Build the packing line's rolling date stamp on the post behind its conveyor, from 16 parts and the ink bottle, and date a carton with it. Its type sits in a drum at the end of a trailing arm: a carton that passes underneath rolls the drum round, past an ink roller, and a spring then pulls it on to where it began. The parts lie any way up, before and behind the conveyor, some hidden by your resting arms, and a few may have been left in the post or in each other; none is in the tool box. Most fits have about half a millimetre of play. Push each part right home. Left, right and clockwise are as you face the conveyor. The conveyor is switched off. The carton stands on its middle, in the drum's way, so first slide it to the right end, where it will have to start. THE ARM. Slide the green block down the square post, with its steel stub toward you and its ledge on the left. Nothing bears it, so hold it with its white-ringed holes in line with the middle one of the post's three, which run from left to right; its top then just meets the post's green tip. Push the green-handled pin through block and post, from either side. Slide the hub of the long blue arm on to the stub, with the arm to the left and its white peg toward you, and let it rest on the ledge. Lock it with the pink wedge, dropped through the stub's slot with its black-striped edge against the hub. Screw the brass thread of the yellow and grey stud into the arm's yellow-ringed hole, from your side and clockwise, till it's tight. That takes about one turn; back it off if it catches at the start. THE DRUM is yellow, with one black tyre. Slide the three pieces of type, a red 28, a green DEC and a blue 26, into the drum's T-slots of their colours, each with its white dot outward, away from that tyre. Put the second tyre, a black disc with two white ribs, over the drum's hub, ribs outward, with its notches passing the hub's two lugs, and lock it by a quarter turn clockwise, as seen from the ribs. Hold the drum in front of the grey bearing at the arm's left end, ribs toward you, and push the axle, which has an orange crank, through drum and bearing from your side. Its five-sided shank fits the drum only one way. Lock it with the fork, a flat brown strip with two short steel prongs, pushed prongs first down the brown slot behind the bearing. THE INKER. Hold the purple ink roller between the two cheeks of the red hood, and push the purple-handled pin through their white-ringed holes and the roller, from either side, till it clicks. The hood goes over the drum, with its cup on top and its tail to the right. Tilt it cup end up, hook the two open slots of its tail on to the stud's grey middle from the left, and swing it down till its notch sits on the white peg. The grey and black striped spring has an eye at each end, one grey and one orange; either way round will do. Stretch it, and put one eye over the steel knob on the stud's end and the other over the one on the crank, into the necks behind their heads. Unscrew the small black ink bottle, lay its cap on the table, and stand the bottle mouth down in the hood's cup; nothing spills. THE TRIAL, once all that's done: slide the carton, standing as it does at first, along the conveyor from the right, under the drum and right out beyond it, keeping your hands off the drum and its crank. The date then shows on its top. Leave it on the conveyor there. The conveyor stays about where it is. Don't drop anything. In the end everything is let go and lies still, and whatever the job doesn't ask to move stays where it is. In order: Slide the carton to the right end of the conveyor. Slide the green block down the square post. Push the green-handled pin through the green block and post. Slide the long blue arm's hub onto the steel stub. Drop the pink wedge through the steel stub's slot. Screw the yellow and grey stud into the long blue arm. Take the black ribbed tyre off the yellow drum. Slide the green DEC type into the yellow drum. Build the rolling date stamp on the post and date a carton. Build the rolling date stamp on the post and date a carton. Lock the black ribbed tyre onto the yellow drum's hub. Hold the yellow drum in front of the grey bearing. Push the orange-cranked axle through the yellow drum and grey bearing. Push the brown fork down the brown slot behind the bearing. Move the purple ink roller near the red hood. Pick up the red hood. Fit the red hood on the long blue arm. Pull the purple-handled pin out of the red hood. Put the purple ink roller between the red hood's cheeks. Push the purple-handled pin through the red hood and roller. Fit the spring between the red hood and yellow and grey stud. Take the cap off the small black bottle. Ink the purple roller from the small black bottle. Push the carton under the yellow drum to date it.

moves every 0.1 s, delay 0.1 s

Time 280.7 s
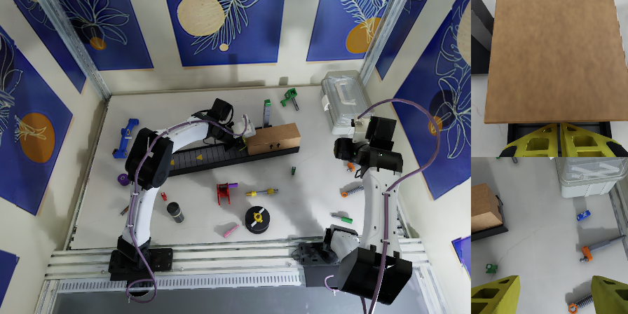C557 R583680374505574568600501492051 L502721405562577514521501402000

hold
hold
R497490511500498500515 L496494499
R495481522501496500515 L493489499
R495477525502496500509 L492487499
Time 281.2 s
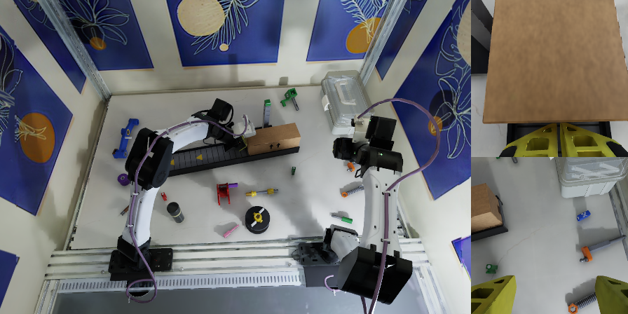C557 R583679375505574568600501492061 L502721405562577514521501402000

R491476529502495500500 L489481498
R489477532503494501500 L488475497
R488477537503494501500 L487469497
R488483541503494501500 L489468499
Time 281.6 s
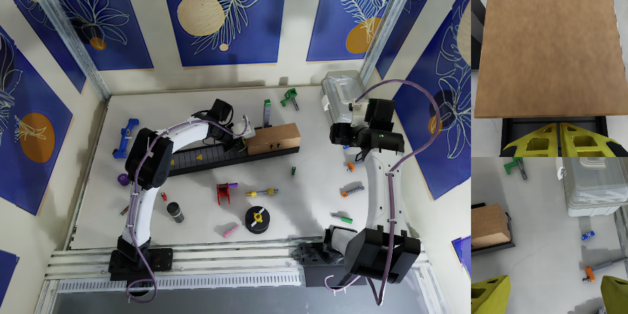C557 R581673385501572569600500498065 L501722403561578512522499402000

R487486543503494501500 L491466500502501498500
R487488545504494501500 L495465501504501497500
R487492546505494502500 L497465502504501497500
R486495547505493502500 L497466503504501497500
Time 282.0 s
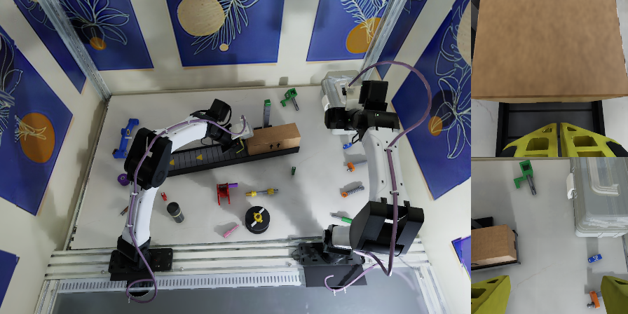C557 R578670398497572570600500504065 L500722403560580511522497403000

R485496547505493502500 L497467502504501497500
R483498548506492503500 L498469503505501497500
R481501548506491503500 L499476504504501497500
R481503547506490503500 L500489502
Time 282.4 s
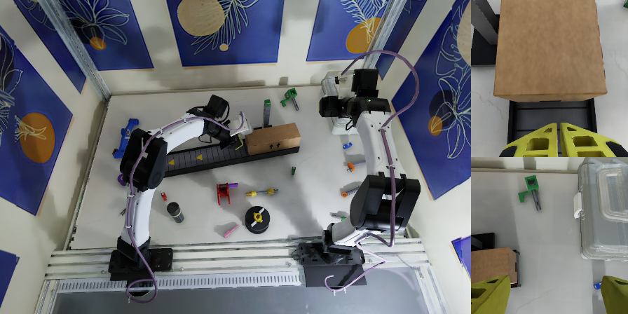C557 R575672411494570571600500509065 L499715403561578513522499402000

R481506548506490502500
R480507547506490502500 L499508498
R480508546506489502500 L499508498
R480511546506489502500 L500508499
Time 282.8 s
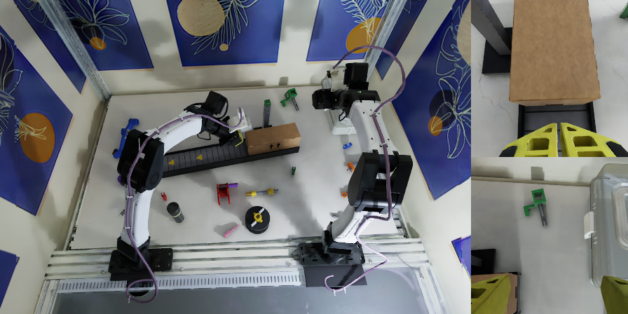C557 R572677424488568572599502515065 L499712404563577514521501402000

R480514545506489502500 L500507499
R480516543506490501500 L500507499
R480519542506490501500 L500507499
R480520541506490501500 L500507499
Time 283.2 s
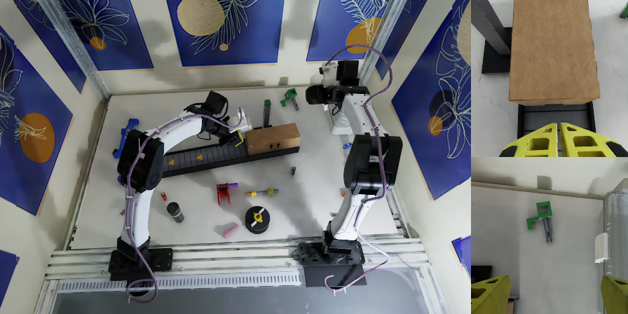C557 R569684437483566573598502521065 L499712404563577514521501402000

R481521541506490501500 L500507499
R481524539505490502500 L500507499
R481526537505490502500 L500506499
R481527535505490502500 L500506499
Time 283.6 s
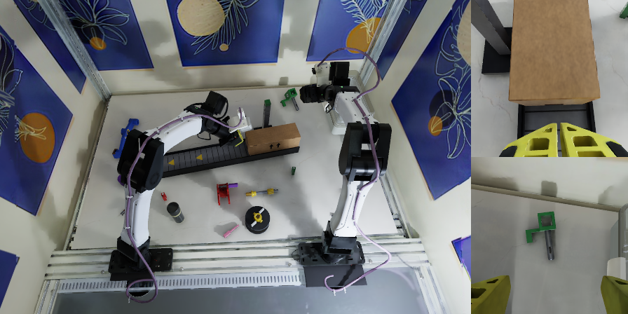C557 R566693448479564574597502526065 L499712404563577514521501402000

R481530534505490501500 L500506499
R481530531505490501500 L499506500
R482527528505491501500 L499506500
R483522522504492501500 L500505500
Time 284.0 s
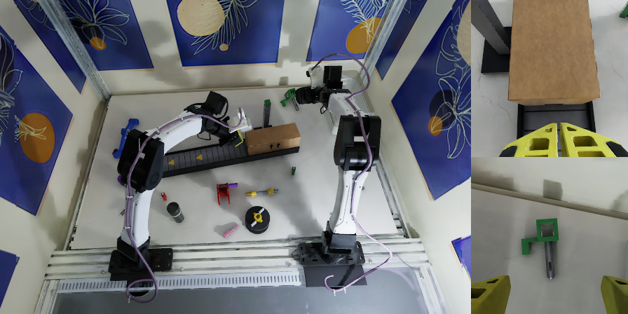C557 R564703456475563574595502531065 L499712404562577514521501402000

R485517519504493501500 L500503500
R485513516504493501500
R486512514503493501500
R486513512502494501500
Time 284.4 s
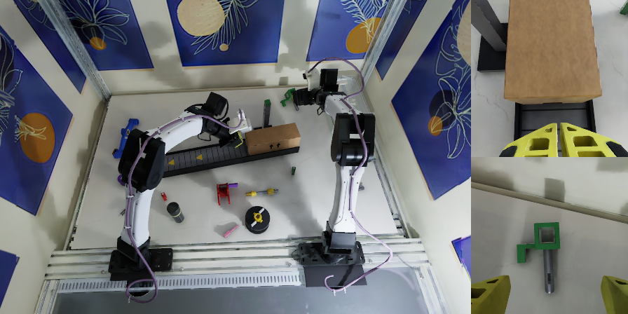C557 R562708461473561575594501533065 L499713403562577513521500402000

R487514510501494501500
R487514509501494502500
R487514509501494502500
R487514508501494501500
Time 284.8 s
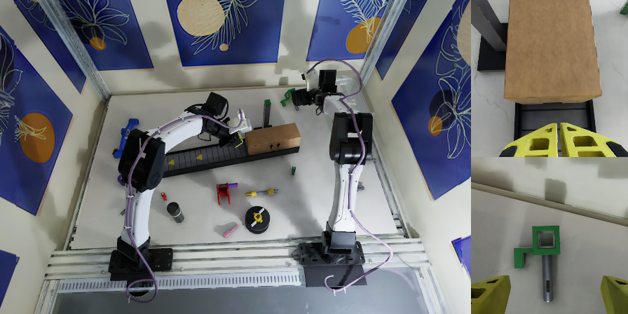C557 R562711463472560575594501535065 L499713403562577513521500402000

R487512507501495501500
R488510506501495501500
R488508505501495501500
R488507504500495501500
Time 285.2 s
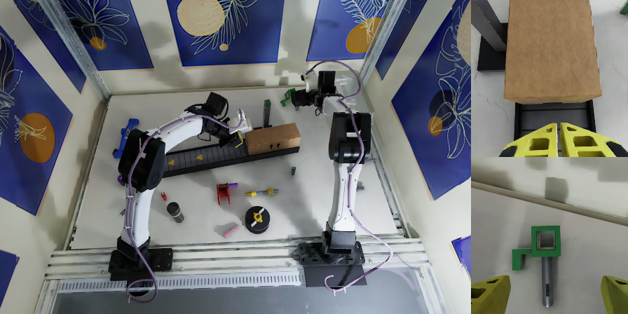C557 R561713464471560575594501535065 L499713403562577513521500402000

R488507504500495501500
R488507503500495501500
R488509502499495501500
R490510501499496501500
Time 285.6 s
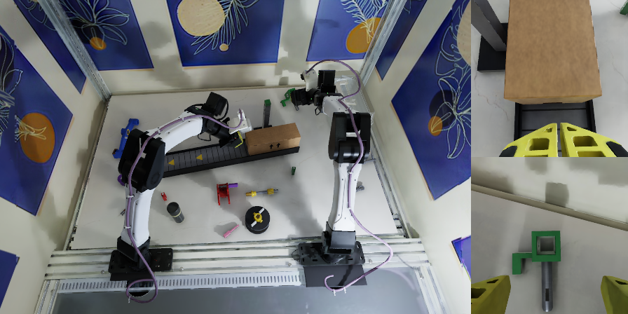C557 R561712465470559575593500536065 L499713403562577513521500402000

R493506500
R497502500
R500498500
R501497501
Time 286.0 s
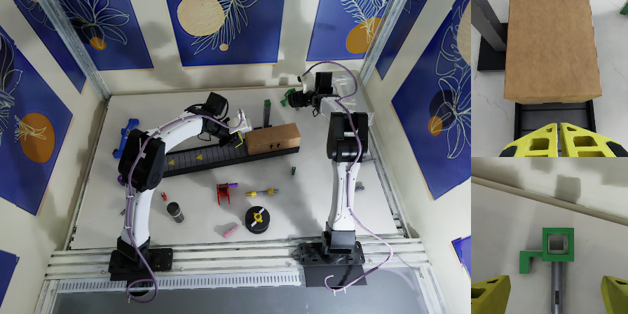C557 R558715465467560573592502539065 L499713403562577513521500402000

R502497501
R502498501
R502498500
R502499500
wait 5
R498506510
R495512518501500501500
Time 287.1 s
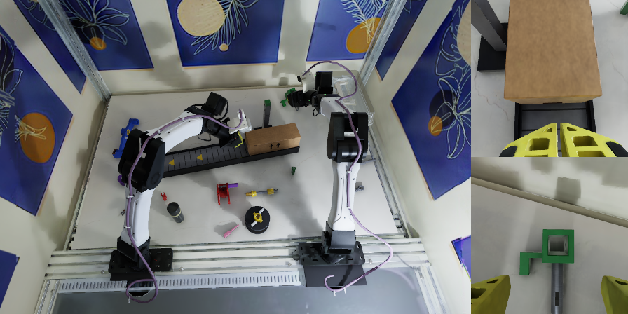C557 R558714465467559574592501540065 L499713403562577513521500402000

R494514519
R492521515
R490521512
R490517512498501501500
